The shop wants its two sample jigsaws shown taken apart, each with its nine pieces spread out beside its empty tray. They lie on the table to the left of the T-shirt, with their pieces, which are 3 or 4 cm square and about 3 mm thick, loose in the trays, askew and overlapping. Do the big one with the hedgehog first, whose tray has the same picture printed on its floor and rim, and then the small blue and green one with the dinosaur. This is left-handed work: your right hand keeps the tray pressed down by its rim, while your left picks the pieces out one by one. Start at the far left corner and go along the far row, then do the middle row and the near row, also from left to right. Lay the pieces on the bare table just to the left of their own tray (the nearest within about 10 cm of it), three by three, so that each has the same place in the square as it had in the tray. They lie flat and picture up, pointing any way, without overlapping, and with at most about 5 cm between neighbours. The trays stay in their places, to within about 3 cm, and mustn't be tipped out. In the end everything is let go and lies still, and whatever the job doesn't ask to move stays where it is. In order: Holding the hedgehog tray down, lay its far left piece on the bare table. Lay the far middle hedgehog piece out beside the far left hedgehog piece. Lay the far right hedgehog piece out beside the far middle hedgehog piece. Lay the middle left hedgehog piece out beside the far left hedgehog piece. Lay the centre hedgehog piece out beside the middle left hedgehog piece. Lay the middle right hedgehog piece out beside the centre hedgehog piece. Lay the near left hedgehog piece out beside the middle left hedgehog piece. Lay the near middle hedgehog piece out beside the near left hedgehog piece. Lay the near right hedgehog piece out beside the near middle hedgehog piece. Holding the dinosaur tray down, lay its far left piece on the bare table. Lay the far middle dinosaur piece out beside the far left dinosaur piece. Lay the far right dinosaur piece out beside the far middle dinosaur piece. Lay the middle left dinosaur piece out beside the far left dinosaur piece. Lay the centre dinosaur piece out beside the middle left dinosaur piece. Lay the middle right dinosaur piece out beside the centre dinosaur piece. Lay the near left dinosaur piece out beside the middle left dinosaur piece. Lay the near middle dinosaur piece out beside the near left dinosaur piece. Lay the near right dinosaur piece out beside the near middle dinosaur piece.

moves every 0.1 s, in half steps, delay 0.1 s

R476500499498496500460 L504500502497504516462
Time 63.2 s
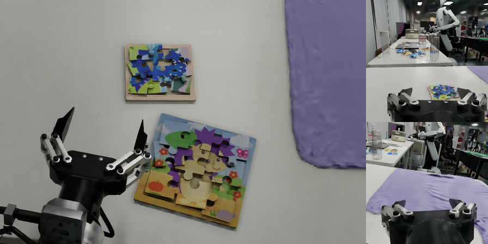C558 R609692347503529596598483503090e619663186 L497690360518524596598498482090e467677201

R454500498496494500460 L508502504492508530462
R434498496492484500460e563500521 L514494507492512532472
R424498496488474499460e592500533 L516492507494512532491
R442496497490476497460 L512492507497508522500
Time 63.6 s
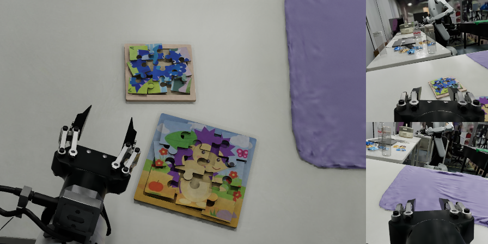C558 R599693346495534594598483511043e625664188 L497691361517532593596516477053e461677205

R442496497490478499464 L514494507495510520500
R432500496488474499480 L512498507494512528500e443486545
R444494499492480500495e544510536 L510494507497510522500e448484539
R446496499492480500500e544512540 L512496505495510522500
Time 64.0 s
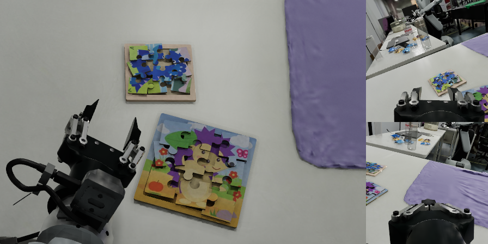C558 R587694345480542589594484529000e635665194 L499691362517539591590530470053e452675212

R432502494490472499500 L512498505493512526500
R446498497492478500500 L512494507497512520500
R446500499492478500500 L512496505497512522500
R432504496490472501500 L512500503493514526500e335342655
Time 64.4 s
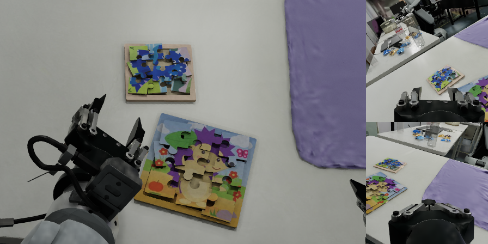C558 R576695344467548581588486545000e642668203 L500691363517545588583541462053e441669223

R448502499494478500500 L506498504494514528500e391372624
R448506499494478500500 L510498505497514524500
R434512494490472501500 L516502503493518526500
R450510497492478500500e617466641 L506498504495514522500e467402590
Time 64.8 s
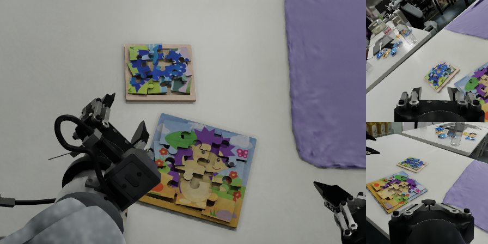C558 R563696343452552571579491560000e650670216 L502691363517552584571552453053e420644247

R452516497494476496500e575472622 L504496508497514524500e479400589
R432520492492472500500 L508500506494518528500
R450516499494478500500 L504496508497514522500
R454524500494478500500 L499496510495514524500e506402574
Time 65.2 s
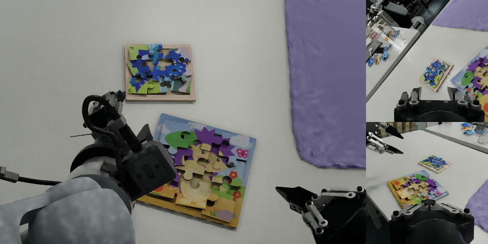C558 R552699342441556558568495573000e665666240 L504691364517558580557560444053e416625265

R446536497492472502500e512490581 L506500506493518526500e516388583
R460532500494478500500e516484575 L501492510497516522500
R478540503498486498500 L500496508495516524500
R476552499496488502500 L504504506492520528500
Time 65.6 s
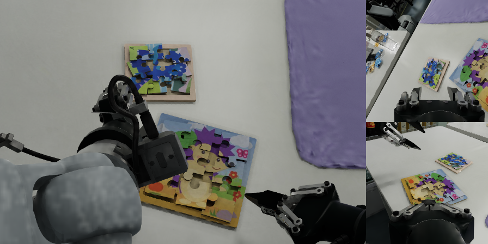C558 R542704341432558546555499583000e667665253 L505691365517564575541564436053e418607278

R488540499496494500500 L505496512494526530500
R498514504e511486525 L501500512492524530500
R500500502e517480527 L501500512492524530500e553402549
L503498512492526530500e560404543
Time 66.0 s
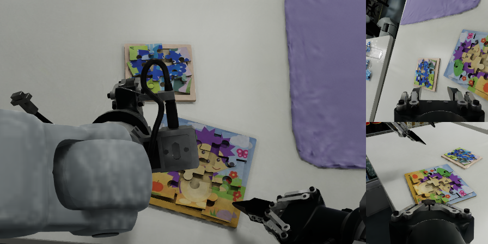C558 R540710341430558542552501585000e667664257 L507692366516572567516565426053e426590289

L503498512492526528500
L503498512493528526500
Re513482523 L503502512493528524500e577412528
Re515476527 L501502512493528524500e589408529
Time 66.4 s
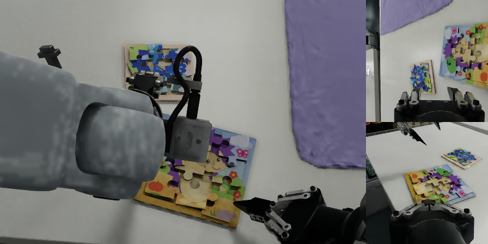C558 R540710341430558542552500585000e669663259 L510692367515579559489561421053e438574296

L499500512491528526500
L499500514491528526500
L503500514493530524500
Re513478525 L503502512493530522500e571456512
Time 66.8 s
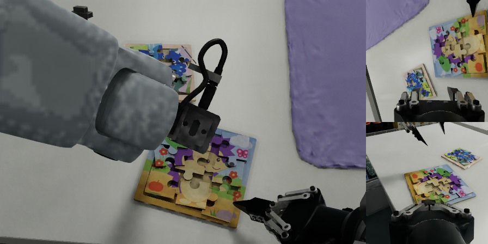C558 R540710341430558542552500586000e670660262 L512693368513586550462551423053e453560301

Re515476527 L503502512491530520500e563462511
L501502514491532520500
L501502514491530518500
L501504512491530518500
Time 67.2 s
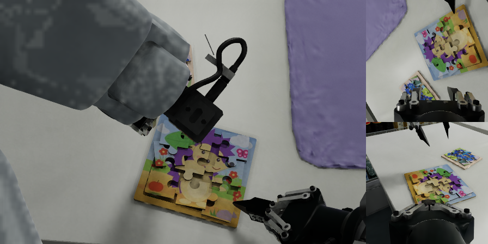C558 R540710341430558542552500586000e671658265 L514694369512591540439539431053e465553303

Re509480523 L503502512491532518500e515502511
Re511478525 L503504512491532516500e503510510
L509506513491532512500
L509508511489534513500
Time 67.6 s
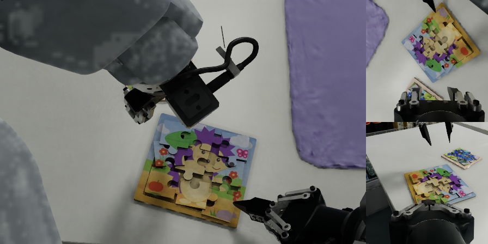C558 R540710341430558542552500586000e672656267 L515695371510595531420526445053e469553305

L506508508489534513500e501520516
Re507482518 L503508510489534511500e487528517
Re509480523 L510508509490532507500
L509508511490534507500
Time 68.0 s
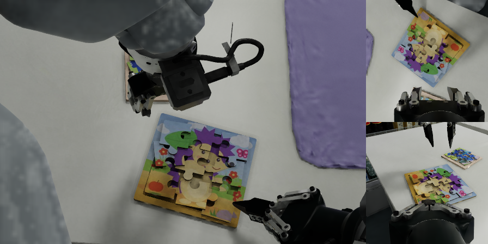C558 R540710341430558542552500585000e673655268 L516697371508598521407514466053e470557308

L508510508490536507500e495532520
L505510510490534507500e487538521
L510510509488532505500
Re507482518 L510510509488534505500
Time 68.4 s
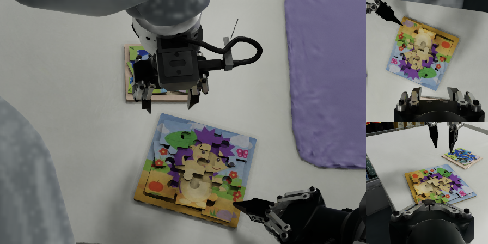C558 R540710341430558542552500586000e673654270 L518700372506599510401507490053e470562312

Re507482520 L508510508490536503500e495540522
L506510508490534501500e487546521
L508516506492518500500
L508518508498506500500
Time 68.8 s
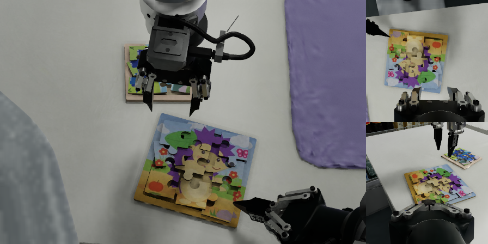C558 R540710341430558542552500586000e674652272 L519702373504600501401504514053e470569316

L506518502
Re505486516 L504516500e490522507
Re505484516 L504514502498502500500e488524507
L504514502
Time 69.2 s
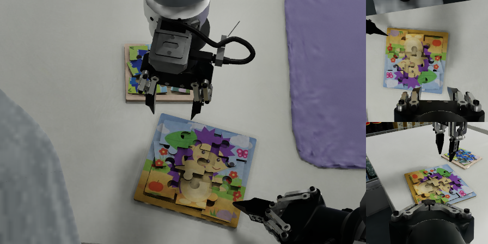C558 R540710341430558542552500585000e674651273 L520705373504600500401504516053e471572318

L504512504
L502508502
L504502502
hold
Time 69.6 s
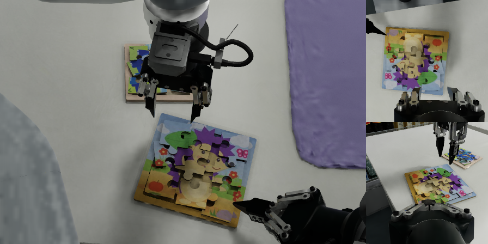C558 R540710341430558542552500586000e674650274 L520707373504600499401504516053e470575319

hold
hold
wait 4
R502504500 L504506498
R506510500 L508510498500502500500
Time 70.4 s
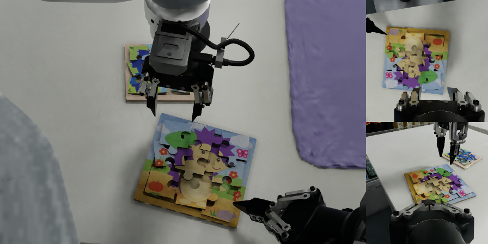C558 R540710341430558542552500585000e674650274 L521707374504600499401504516053e470575319

R506510500 L506508496
R504512498 L504506498
R504512498 L506508498
R504512498e504492506 L506506498e492512502
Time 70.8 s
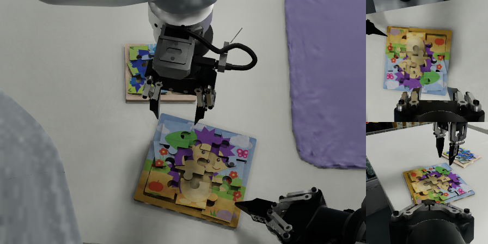C558 R541712341430558542552500585000e675650274 L522709373504600499402504517053e471576320

R502512498e502492508 Le488512499
R502512500
R502510500
R500508500
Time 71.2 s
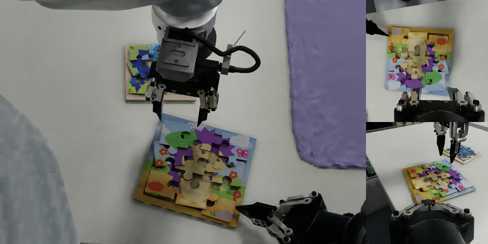C558 R542714341431558542552500585000e675649275 L523709373504600499402504517053e470578320

R498506498
R496506498
R496506498
R496508498
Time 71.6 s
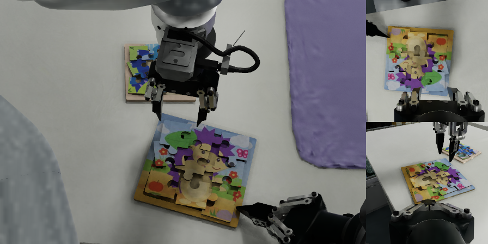C558 R542715341431558542552500585000e675649275 L523709373504600499402504517053e470578320

R500500500
R500500500
hold
hold
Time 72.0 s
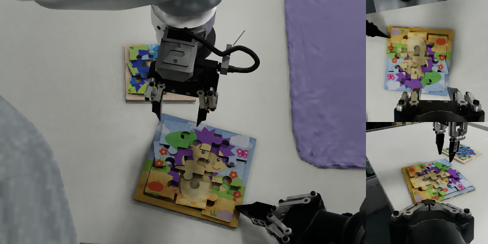C558 R542715342430558542552500585000e675649275 L522709373504600499402504517053e470578320

R500504498
R502508498
R502506498
R502506498
R502506498
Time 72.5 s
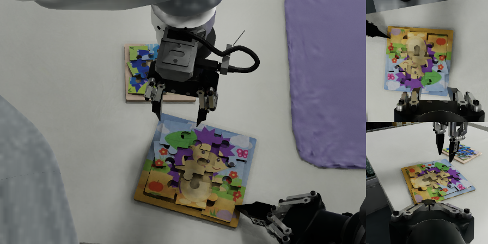C558 R542715342430558542552500586000e675649275 L522709373504600499402504517053e470578320

R502506498
R502506498
R502506498
R502506498
R502504498
R502504498 L500506500
R502504498 L500512500
R502504498 L500516500
R502504498 L500514500
R502504498 L500512500
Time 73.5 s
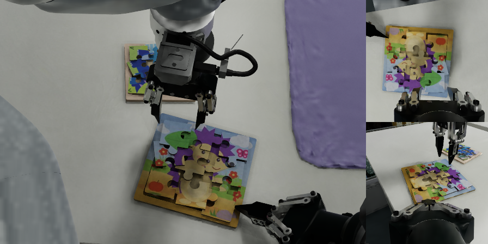C558 R542715342430558542552500586000e675649275 L522711373504600499402504517053e470579321

R502504498 L500508500
R502504498 L500508500e492510500
R502504498 L500508500e490512499
R502504498 L502506500
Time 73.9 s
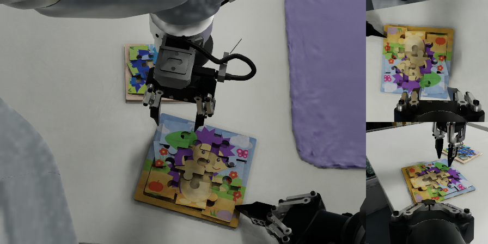C558 R542715342430558542552500586000e675649275 L522713373504600499402504517053e469581321

R502504498 L502506500
R502504498 L500506502
R502504498 L500506500
R502504498 L500506500
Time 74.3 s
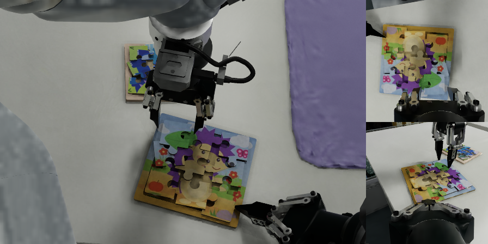C558 R542715342430558542552500586000e675649275 L522714373504600499402504517053e469582321

R502504498 L500500500
R502504498
R502504498 L500498500
R502504498
R502504498 L500500500500500500494
R502504498 L500502498500500500494
R502504498 L500500498500500500488
R502504498 L500500498500500500488
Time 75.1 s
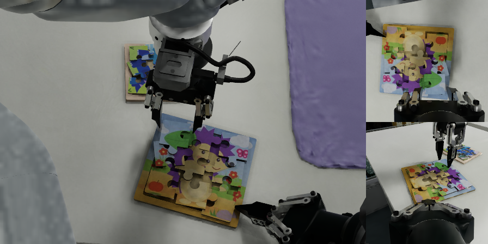C558 R542715342430558542552500586000e675649275 L522714373504600499402504517047e469582321

R502504498 L500500498500500500488
R502504498 L500498500500500500488
R502504498 L500494500500500500488
R502504498 L500490500500500500494
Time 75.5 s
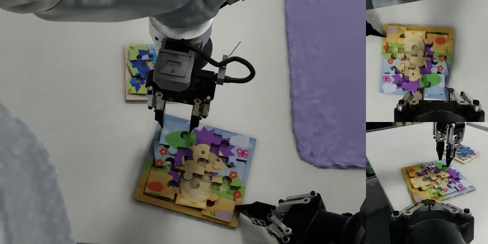C558 R542715342430558542552500586000e675649275 L522714373504600499402504517039e469582321

R502504498 L500482500500500500494
R502504498 L498476500500500500494
R502504498 L498482502502500500504
R502504498 L500492502
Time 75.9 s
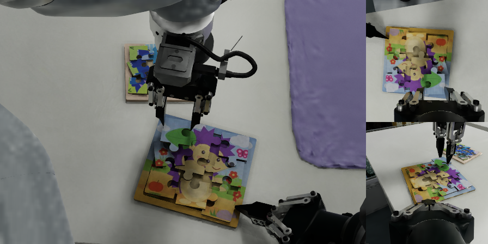C558 R542715342430558542552500586000e675649275 L522711373504600499402504517039e468580320

R502504498
R502504498
R502504498 L500498504
R502504498 L500498504
R502504498
R502504498
R502504498
R502504498 L472492502
R502504498 L444488505
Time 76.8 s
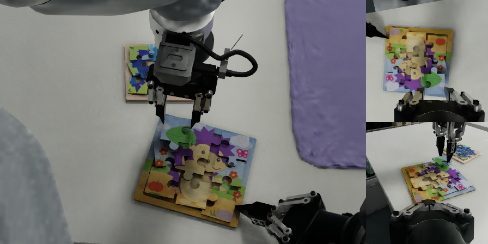C558 R542715342430558542552500586000e675649275 L522710373504600500402504518039e467579320

R502504498 L425490508500496502500
R502504498 L424498504
R502504498 L428500504500496502500
R502504498 L424502506
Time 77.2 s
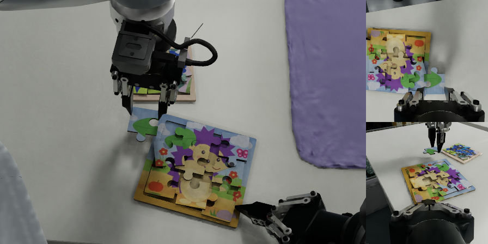C558 R542715342430558542552500586000e675649275 L508708375503600500401503516039e460578316

R502504498 L426502506e477488483
R502504498 L426502506502496502500e485484483
R502504498 L422502506
R502504498 L422504504
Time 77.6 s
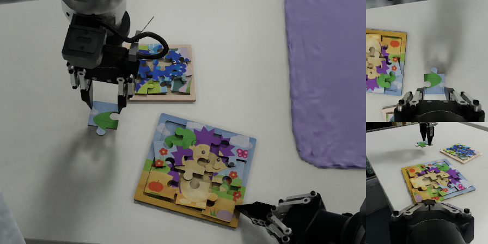C558 R542715342430558542552500586000e675649275 L494708376503600501401502515039e455577313

R502504498 L424506504
R502504498 L426506506502496502500e494490492
R502504498 L428508506
R502504498 L440508503
